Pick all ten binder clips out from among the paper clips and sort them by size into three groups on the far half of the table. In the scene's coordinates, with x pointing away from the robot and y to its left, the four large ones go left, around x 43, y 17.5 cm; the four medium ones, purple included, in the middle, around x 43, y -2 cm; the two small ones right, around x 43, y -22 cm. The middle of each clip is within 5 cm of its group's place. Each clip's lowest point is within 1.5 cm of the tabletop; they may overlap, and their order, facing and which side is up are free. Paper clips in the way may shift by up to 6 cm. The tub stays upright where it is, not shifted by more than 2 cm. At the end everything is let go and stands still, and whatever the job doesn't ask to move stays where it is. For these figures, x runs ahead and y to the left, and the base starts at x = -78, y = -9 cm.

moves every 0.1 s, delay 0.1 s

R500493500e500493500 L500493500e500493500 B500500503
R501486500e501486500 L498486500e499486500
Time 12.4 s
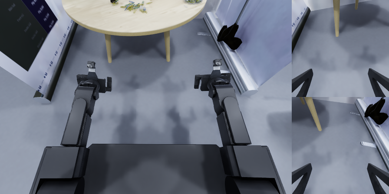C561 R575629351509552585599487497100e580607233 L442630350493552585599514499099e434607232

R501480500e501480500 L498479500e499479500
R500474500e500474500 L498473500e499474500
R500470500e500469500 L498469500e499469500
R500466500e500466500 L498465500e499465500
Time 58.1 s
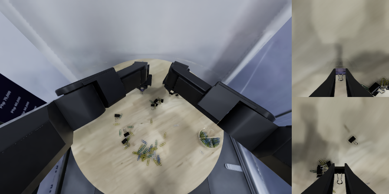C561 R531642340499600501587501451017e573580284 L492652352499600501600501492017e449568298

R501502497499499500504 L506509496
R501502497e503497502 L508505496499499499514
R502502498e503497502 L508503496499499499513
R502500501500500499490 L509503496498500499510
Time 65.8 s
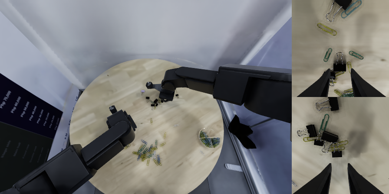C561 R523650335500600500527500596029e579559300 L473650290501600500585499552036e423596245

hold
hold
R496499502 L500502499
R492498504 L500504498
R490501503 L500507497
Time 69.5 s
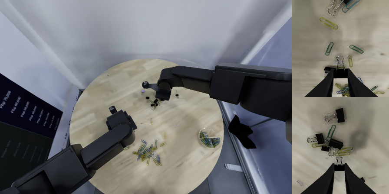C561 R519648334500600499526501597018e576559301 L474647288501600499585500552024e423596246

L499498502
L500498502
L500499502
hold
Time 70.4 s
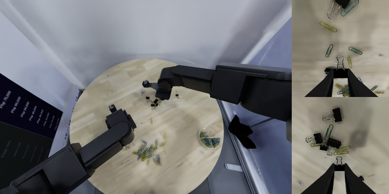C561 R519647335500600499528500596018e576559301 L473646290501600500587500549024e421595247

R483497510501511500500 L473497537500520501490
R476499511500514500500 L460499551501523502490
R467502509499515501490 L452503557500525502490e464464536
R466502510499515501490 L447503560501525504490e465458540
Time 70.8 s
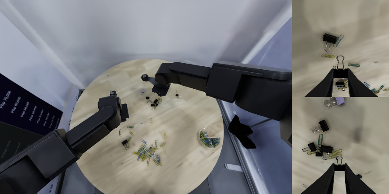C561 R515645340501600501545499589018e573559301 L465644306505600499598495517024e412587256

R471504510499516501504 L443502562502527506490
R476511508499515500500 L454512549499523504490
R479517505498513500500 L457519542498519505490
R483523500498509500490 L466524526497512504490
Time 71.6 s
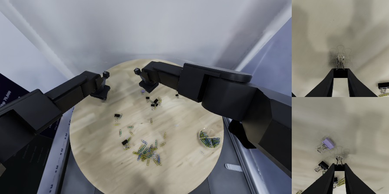C561 R503651348500600501569499572017e552562302 L439651337499600501595501468024e403570275

R497512494 L510512497
R494509493499499499514 L507509497498500499514
R492506492499499499513 L506507497498500500512
R492505492499499500510 L507505497499500500509
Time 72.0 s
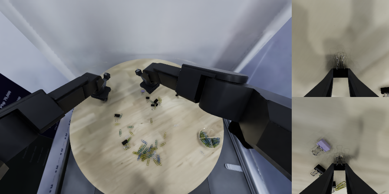C561 R504653348500600501570499572024e551562301 L439653337499600501595501468029e404570276

R494505492 L508504497
R494505492 L509504497
R494505492 L508504497
R494501494 L507501497
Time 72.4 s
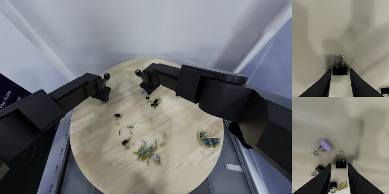C561 R503654347500600500570500572029e550563301 L440654337500600500595501468034e404570276

R496496497 L503498498
R498489500 L501491498
R499483500 L499485499
R505477502 L504476500501504499500
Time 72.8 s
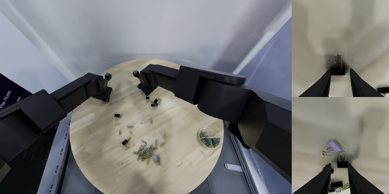C561 R500653345500600499569500572029e551563301 L442653336500600499595500468034e405570276

R515476503501502500500 L503472501501507500500
R525478504501504501500 L511471504501514500500
R527478504501504502500 L521474505502521500500
R536484503501506501500 L533482503502528500500
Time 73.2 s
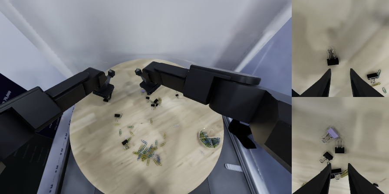C561 R506647344501600499571500570029e560563301 L447644336501600499589499455034e403568278

R542491502501507501500 L539489502501533500500e512485525
R547495499501507501500 L549493502501538500500e522485532
R550496498501508501500 L556493504501542500500
R549499494500508501500 L557497504501543501500
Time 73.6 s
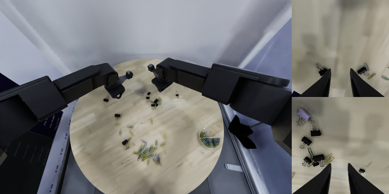C561 R521643345501600501578499563029e575562299 L464640335501600499555499417034e409562287

R547499494499508501500 L554500504500543502500
R539497496500507501500 L552502505500542501500
R534497497500506500500e527500486 L551502507501541501500
R524498497500504501500 L544504506500536502500
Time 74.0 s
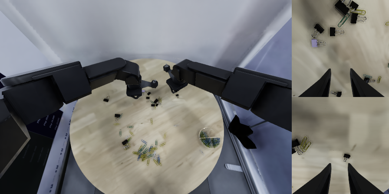C561 R538643343501600500584500555029e588562294 L487640335502600500492500400034e427558300

R517499498 L542505505500533502500
R510497499 L534506505501527502500
R507496500 L527506504501522502500
R504497500 L515507504500515502500
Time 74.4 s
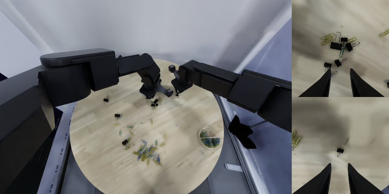C561 R542644342500600500585500553029e592563291 L505642335502600500448501415034e449552308

R505498501 L509507504500508502500
R506498501 L501510505501503502500e514503498
R506498500 L498513503
R506498500 L499515499
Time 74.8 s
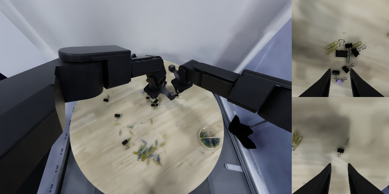C561 R542643342500600500585500553029e592563291 L508645337500600501437501422034e459550309

R503499500e502494503 L499518494
Re500494504 L499516493
L498514493
R500496504 L498509495
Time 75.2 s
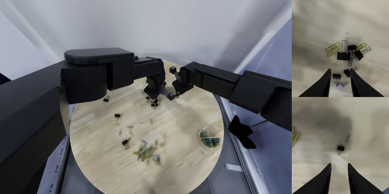C561 R543645340499600498585501552029e593562291 L509648338501600501438501422034e461551309

R500496504 L499507494
R500498503 L499506494
R501499501 L499506494
L500506494
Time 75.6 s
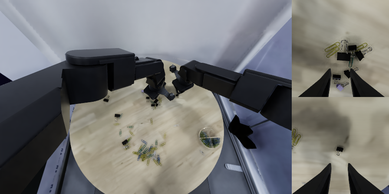C561 R543644342500600499585501552029e593562292 L508649338501600501438501421034e462552308

L500504495
L500502498
hold
hold
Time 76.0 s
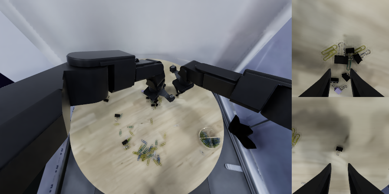C561 R543644342500600499585501553029e593562292 L508650337500600500438500421034e462553308

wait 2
L502501499
L504503498
L504505498
L502505499
L499505500
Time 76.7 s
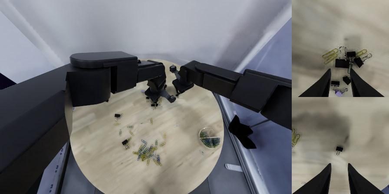C561 R543644342500600499585501553029e593561292 L510652336501600500438501421034e464553307

L497505501
L498505500
L499503500
L503501498
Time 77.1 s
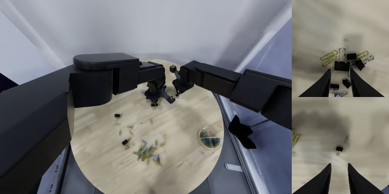C561 R543644342500600499585501553029e593561292 L509654336500600500438500421034e465554307

L506499496
L508499494
L508499494
L507498496
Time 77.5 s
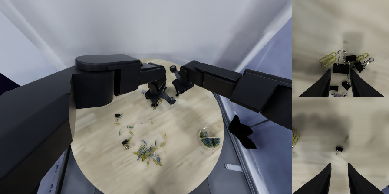C561 R543644342500600499585501553029e593561292 L509654336499600501438500421034e466554306

L506497497
L505497498
L505498498
L505498498
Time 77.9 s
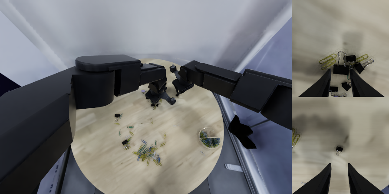C561 R543644342500600499585501553029e593561292 L510654335499600501438500421034e466555306

L504498498
L504498498500500499482
L503498498500500499482
L501499498499501499489
L499500500500500500492
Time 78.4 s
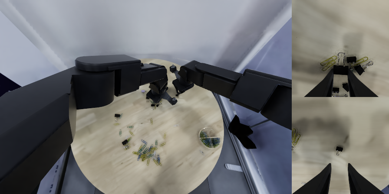C561 R543644342500600499585501553029e593561292 L512654335500600500438500421024e466555306

L497500502501500501492
L497500501500500501492
L498500500
L498500501
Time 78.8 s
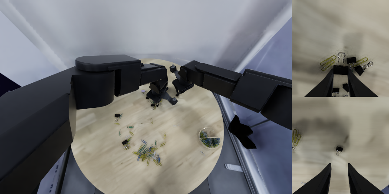C561 R543644342500600499585501553029e593561292 L512654335500600500438500421024e466555306

L499498501
L499496501
L499490501
L500483501
L499478503
L495476507
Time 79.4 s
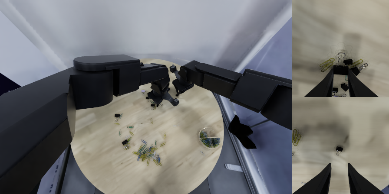C561 R543644342500600499585501553029e593561292 L513652332499600499438499422024e464555307

L496480510
L499487510
L498493507
L497494507
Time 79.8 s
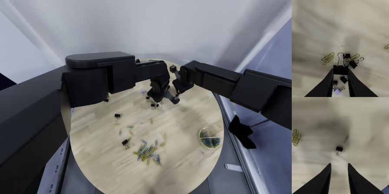C561 R543644342500600499585501553029e593561292 L512647332500600499438499422024e461553308

L497494507
L497494507
L497495507
L497496504
L498498502
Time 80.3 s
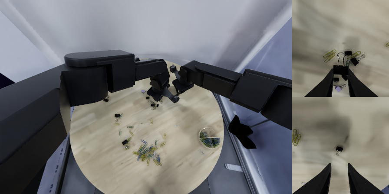C561 R543644342500600499585501553029e593561292 L512646334500600500438500422024e460553308

hold
hold
hold
L496497501500497500490
L493494501500493500490
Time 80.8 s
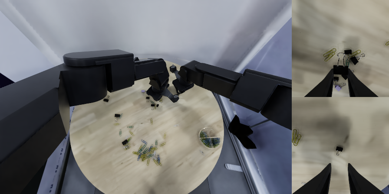C561 R543644342500600499585501553029e593561292 L512646334500600500439500421024e459553308

L483496502500486499490
L476501500500480499490
R497497498500499500500 L466506497499472499490
R494494497500497500500 L463510491497468499490
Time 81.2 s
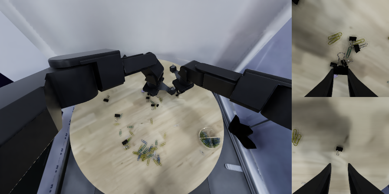C561 R543644342500600499585501552029e593561292 L505642339499600503460503409024e449554307

R486493493500493500500 L457509493497463499490
R479492490500490500500 L455506496498460499490
R471494486501487500500 L452505496499458498490
R465495484501485501500 L451506495499457498490e458525463
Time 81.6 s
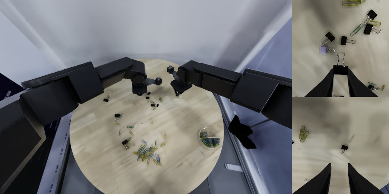C561 R540642339501600499581500559029e593561292 L487643341499600502515502401024e431563298

R459497482500483501500 L453506494498458498490e465523464
R453498482500481502500 L457506493498458497490
R452499482500482502500 L460504495499463499490
R458501482500483501500 L462504495499466499490
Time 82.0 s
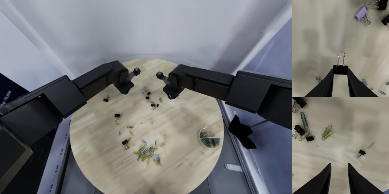C561 R529642333501600499567500574029e589561294 L467643343499600502570502429024e417570287

R464503484500485501500e478499509 L469511495498471499490
R467504486501487501500e479499509 L474518494498476499490
R475503491501491501500 L482524492498484499490
R479505492500494501500 L486529490497489500490e503504497
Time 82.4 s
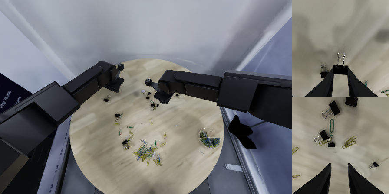C561 R519644328502600499553500585029e582562297 L456644345500600503592501460024e413573281

R487509496500496501500 L493528489496494501490e505502501
R491514497 L495523491496499502490
R495516498 L499516494
R495515498 L503512495
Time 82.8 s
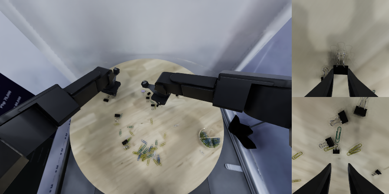C561 R516646329500600501550499587029e579562297 L451651343500600501595501468024e413573280

R493514494 L507509495499501500514
R493512492 L508507495499501500514
R493508493 L507504495498500500511
R492505494 L507501495
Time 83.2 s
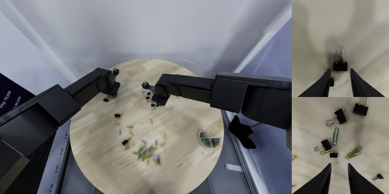C561 R517650329500600501550499586029e578563297 L451652343500600501595501468035e414574281

R492504494 L508494496
R491503494 L507488496
R492503494 L509480490501500499500
R492503494 L507476482501498499500
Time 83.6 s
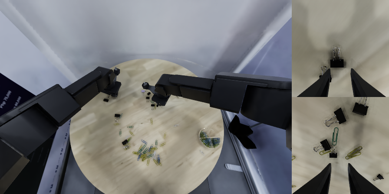C561 R517650329501600501550499586029e578563297 L453649342499600500595501469036e413573280

R493503495 L509479464500494499500e479501480
R497502497 L515488447499491499500e481506474
L520498438498494499500
L523506438499494498500
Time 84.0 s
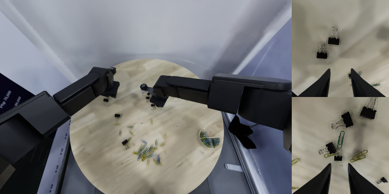C561 R515651328500600500549500587029e576564297 L454640331499600502599501483036e406574274

L517511451498495499500
L512513462498497499500e498506486
L505515480e499501497
L502517487
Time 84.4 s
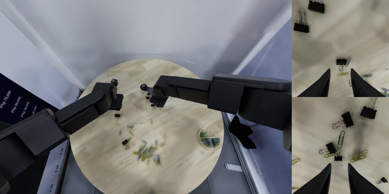C561 R515651327500600500549500587029e576564297 L460643317500600501600500491036e405578266

L498518493
L498520492
L499519490497499501500
L501517489496499500500e503501501
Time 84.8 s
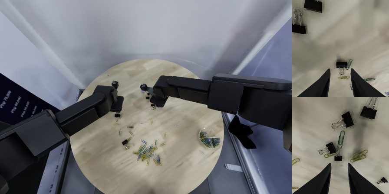C561 R515651327500600500549500587029e576564297 L459646317500600503600500490036e405578267

L504513489497500500500e503500502
L502509492
L500503499
L500503499
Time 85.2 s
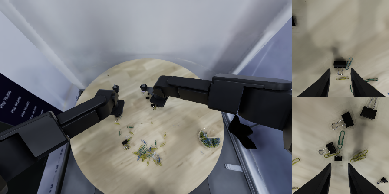C561 R515651327500600500549500587029e576564297 L460650313501600500599499490036e406578267

L500503500
L500503499
L501502499
L503501499
L503501499
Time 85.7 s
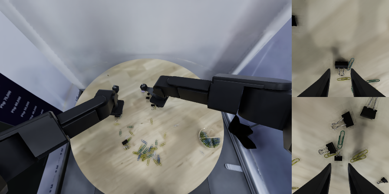C561 R515651327500600500549500587029e576564297 L459650313500600500600500490036e406578267

L503500500
hold
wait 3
R499500500 L500500503
R497500499 L499501505
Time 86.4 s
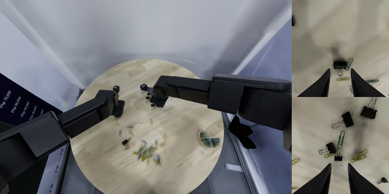C561 R515651327500600500549500587029e576564297 L460650314500600499600500490036e406579267

R496501499 L499504503
R494502499 L500507500
R494504499 L500508498
R496505498 L500508496
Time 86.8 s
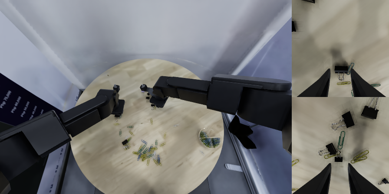C561 R514652327500600500550500587029e576565297 L459652315499600501600501490036e407579267

R497506499 L500507496
R498506499 L500506496
R497505500 L500504496
R496503499 L500503495e498497501
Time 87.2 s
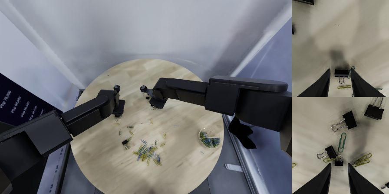C561 R514654327500600500550500587029e574566297 L459653316499600501599501490036e408579268

R497501500 L500502495e498497501
R496500500 L498501496
R496499500500500500479 L497499500500500499479
R496499500500500500479 L498499500500500499479
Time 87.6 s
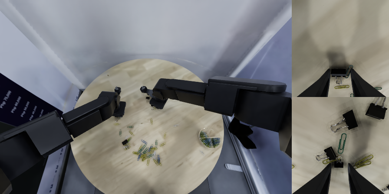C561 R514655327501600500550500587024e574566297 L461654314500600500599500489032e408579268

R496498499500499500489 L497499500500499500488
R497499499 L497499500500499500493
L498499499500500500493
L497500499500500500493
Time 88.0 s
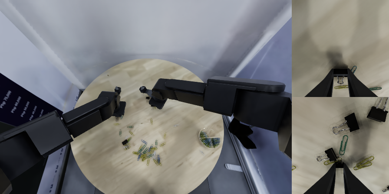C561 R514655327500600500549500587013e573566297 L461654314500600500599500489024e408579268

R499499500500500500504 L497500500
L498500499
R500497501 L499498499
R500495501 L500496500
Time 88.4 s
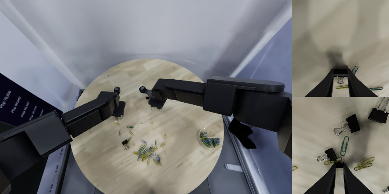C561 R513655327500600500549500587013e573566297 L460654314500600500599500490024e407579268

R500489501 L500490500
R500483501 L503483501
R499477501 L505477503
R502475503 L505475504
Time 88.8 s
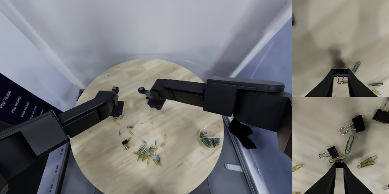C561 R512653325501600499548500588013e573566297 L459652313500600498600500491024e406578268

R506481508 L505482505
R506488508 L504491503e499494506
R505494504 L504496502
R505495504 L503496502
